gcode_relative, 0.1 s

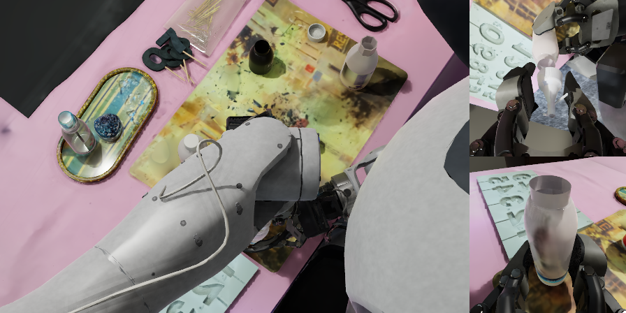R 231 46 50, 58 80 -12, 81 -57 9, 44. L 220 42 161, -1 0 -100, -81 -58 1, 30. Camera 146 215 988, 18 -26 -95, -82 -57 0

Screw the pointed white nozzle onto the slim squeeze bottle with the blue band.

T1 G91 G1 X0.0 Y0.0 Z0.0 A0.0 B0.0 C0.0 S0.0
T2 G91 G1 X0.7 Y1.4 Z-5.1 A0.0 B0.0 C0.0 S0.0
